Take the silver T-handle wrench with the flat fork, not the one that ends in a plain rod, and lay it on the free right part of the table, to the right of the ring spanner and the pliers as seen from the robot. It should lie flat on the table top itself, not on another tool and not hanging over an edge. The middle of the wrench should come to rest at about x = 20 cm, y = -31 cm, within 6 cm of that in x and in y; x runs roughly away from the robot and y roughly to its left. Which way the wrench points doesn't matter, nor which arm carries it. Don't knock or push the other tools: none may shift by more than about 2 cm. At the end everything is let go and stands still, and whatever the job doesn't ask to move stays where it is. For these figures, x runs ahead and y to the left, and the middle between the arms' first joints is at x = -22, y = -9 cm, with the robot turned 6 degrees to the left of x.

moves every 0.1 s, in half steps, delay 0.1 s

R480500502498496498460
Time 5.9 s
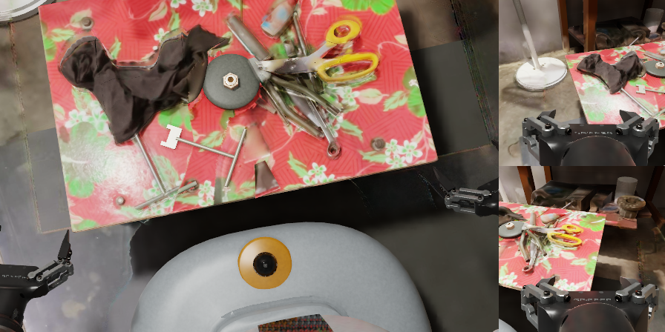C579 R586747305467560573591501541102e602702161 L421745277504558581600501494102e466712139

R459500503494492497460
R422496509491484495460e568500542
R398496512489478493460e654450580
R374496509489470493471
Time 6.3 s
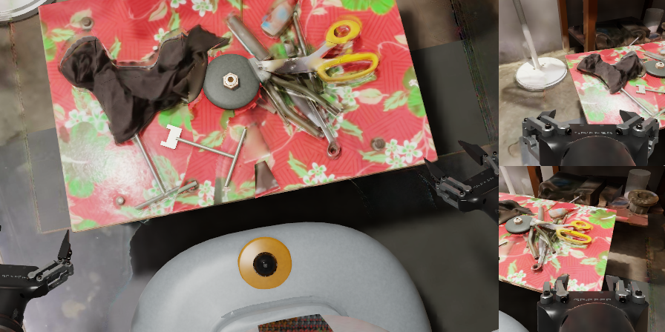C579 R573746308464565566588501547048e618697175 L421745277504558581600501494102e466712139

R367510499483468488484
R367514497484468486495e663394775
R367510501486466484500e588436784
R372506507488466484500
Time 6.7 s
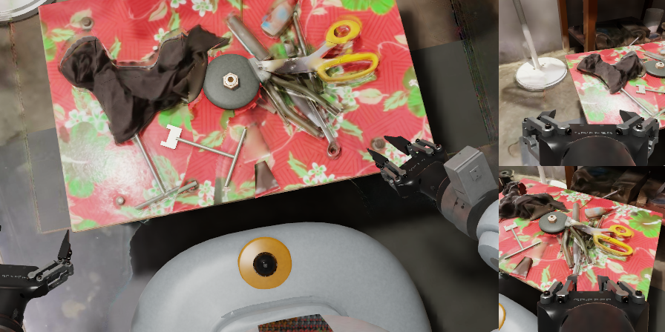C579 R550748308458574552579502562032e648682209 L421745277504558581600501494102e466712139

R369504517490468485500e478470777
R361512522488464479500e438458807
R346522526487460470500e395426846
R331536531486452462500e350406871
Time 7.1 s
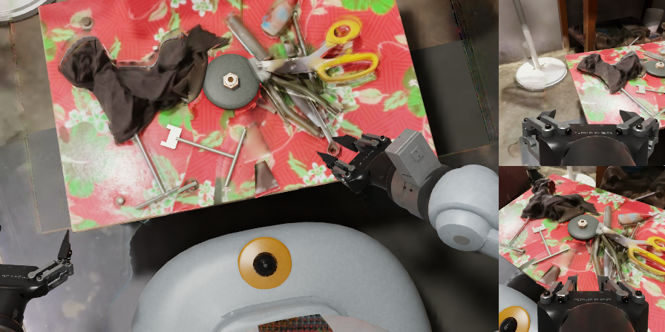C579 R530748307451576541570507571032e648683241 L421745277504558581600501494102e466712139

R321546535487446452500e304374888
R322564544493440443500e260342885
R329578553497436435500e220308864
R362592564506438432500e214296811
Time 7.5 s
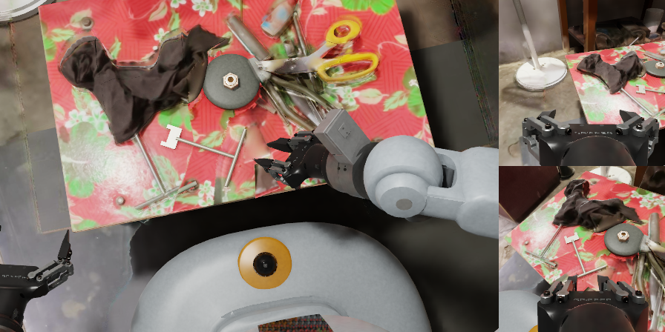C579 R503752304444579523558518580032e632685272 L421745277504558581600501494102e466712139

R398596579514446433500e224298740
R446580586518462446500e279330653
R477548580518480470500e363396567
R494524538505494489500
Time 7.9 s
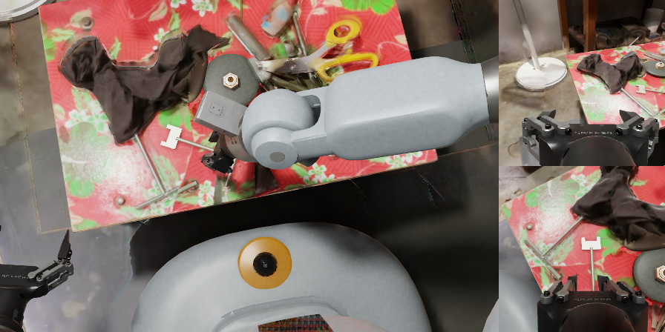C579 R483766313465593512534501594032e594662308 L421745277504558581600501494102e466712139

R497514512
R498506504e481476506
Re485476504
R504498504
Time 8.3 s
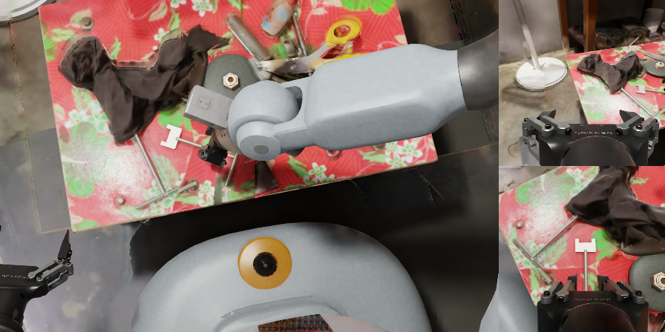C579 R483768314467594511534501594032e588658310 L421745277504558581600501494102e466712139

hold
hold
hold
R500504498
R500508496
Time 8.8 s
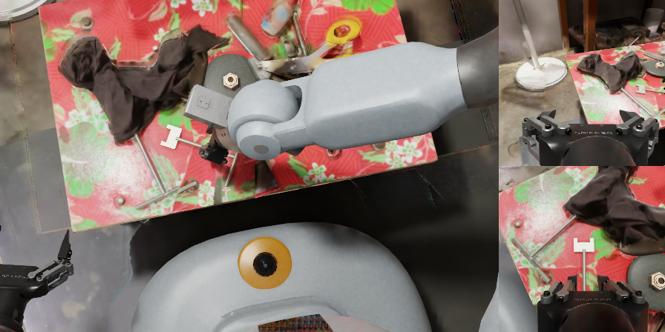C579 R483768314467594512534500594032e586656311 L421745277504558581600501494102e466712139

R501512494e477470505
R501512494e469458506
R506510503
R504510502
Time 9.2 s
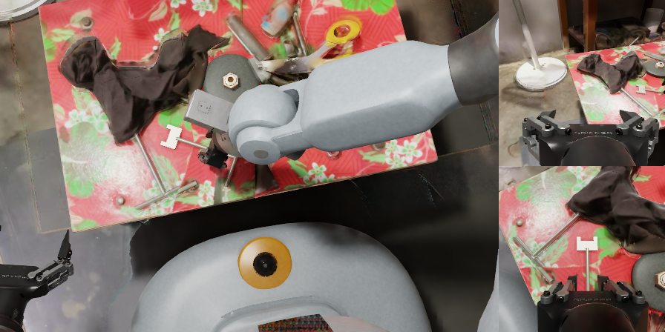C579 R483771313467594512534500594032e583651311 L421745277504558581600501494102e466712139

R502512498500498500500e473474503
R500510498e468464502
R503508506
R501510506
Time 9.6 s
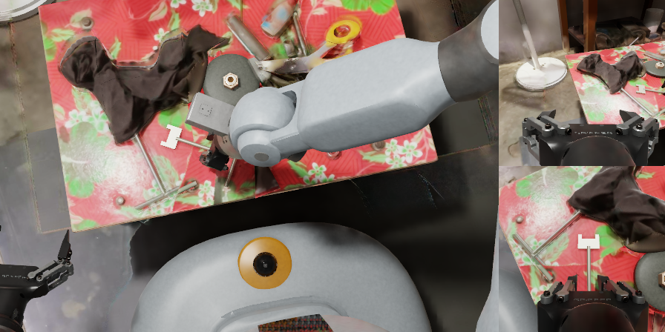C579 R483772312466593511533501594032e579648312 L421745277504558581600501494102e466712139

R498512502
R498514500e478492501
R498514498e476490501
R502512504
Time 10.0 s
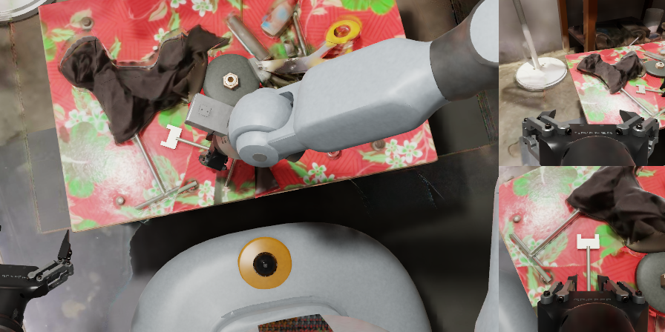C579 R482774312466593511533501594032e577647312 L421745277504558581600501494102e466712139

R500510504
R500500500
R500500500
hold
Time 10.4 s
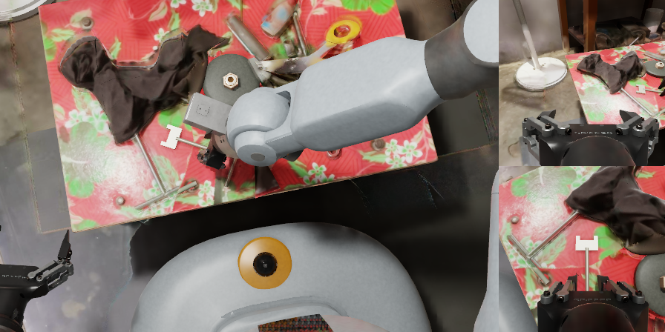C579 R482775313466593512533500594032e575647312 L421745277504558581600501494102e466712139

hold
hold
hold
R500502500500500500468
R500502500500500500468
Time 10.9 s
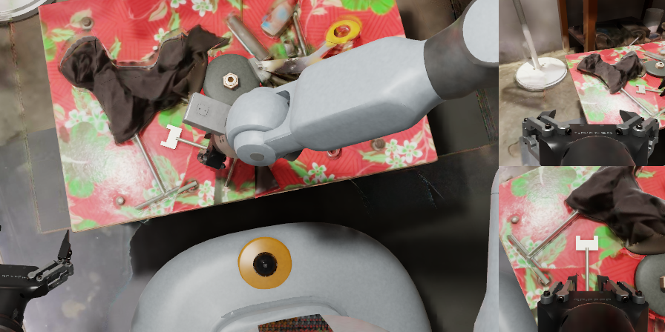C579 R482775313466593512533500594026e575647312 L421745277504558581600501494102e466712139

R500500498500500500480
R500500498500500500494
R500500498500500500494
R500500498500500500494
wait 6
R500490500
R500480500
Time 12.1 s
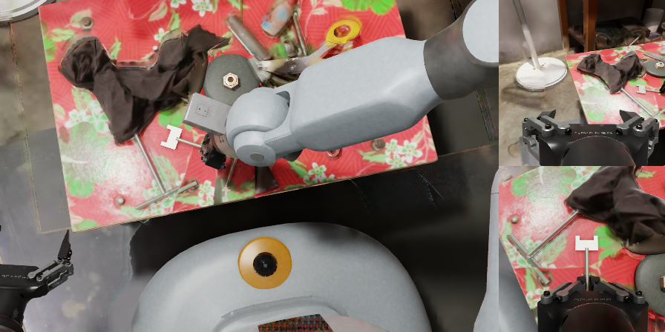C579 R482775313467594511533500594007e576645312 L421745277504558581600501494102e466712139

R504452504
R505430509502502502494
R541414515502516502494
R579408517502528500494e582424469
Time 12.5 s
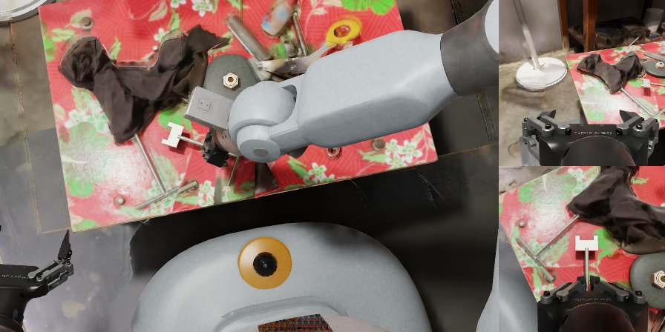C579 R485765313467594512536501593007e581640310 L421745277504558581600501494102e466712139

R606430520502536500494e601438461
R618452522504540500494
R631476517502546500494
R629482515500550502494
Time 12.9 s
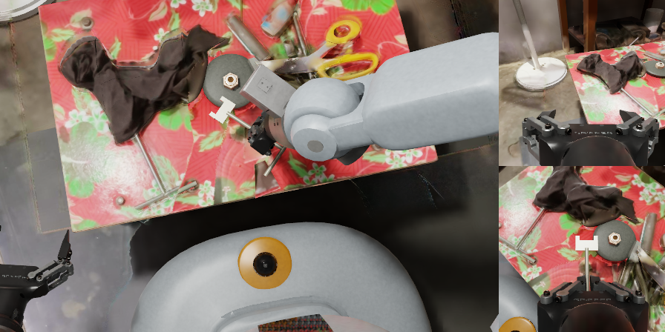C579 R510753317472593523564500577007e603631301 L421745277504558581600501494102e466712139

R629492515500552500494
R627496519500552500494e610532434
R627504517500550500494e612544424
R627512515500550502494
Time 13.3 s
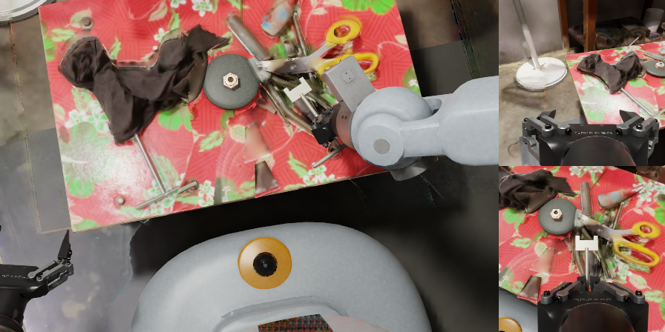C579 R534752321482593531586499552007e622634290 L421745277504558581600501494102e466712139

R626526511500544502494
R627536513500542500494
R595550513500532500494e548546447
R563562511500522500494e523546475
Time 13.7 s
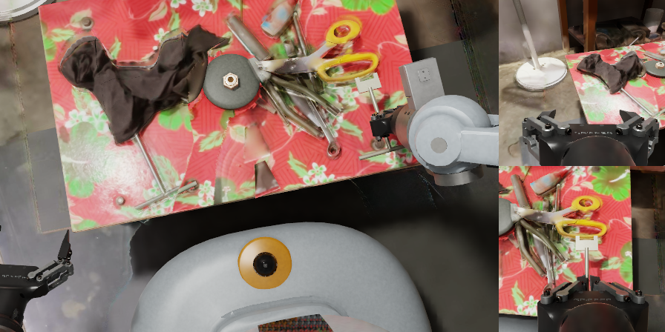C579 R559758323491593535597500523007e638641276 L421745277504558581600501494102e466712139

R532560502498512500494
R512548499
R502530502
R502518500
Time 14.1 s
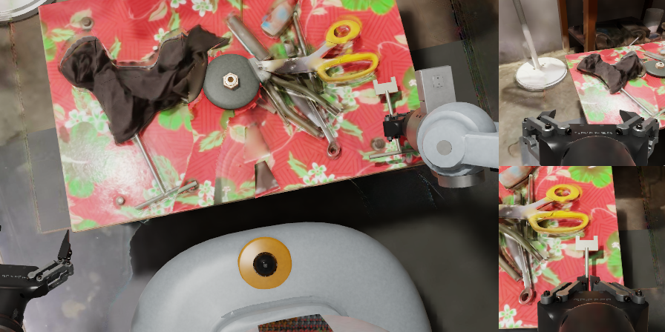C579 R565768324494593535599500516007e640647275 L421745277504558581600501494102e466712139

R500508502
R500504502
hold
hold
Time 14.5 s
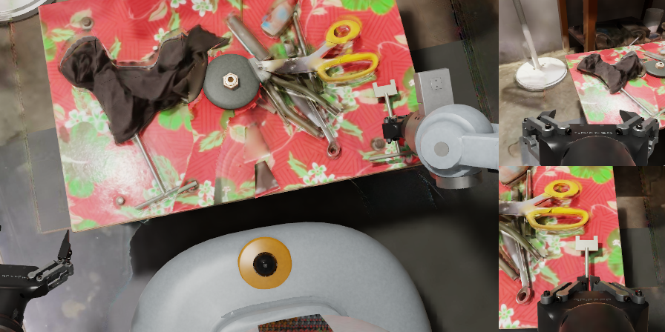C579 R565770323494594535599500516007e639647276 L421745277504558581600501494102e466712139

hold
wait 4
R500504500
R498508498
R498510496
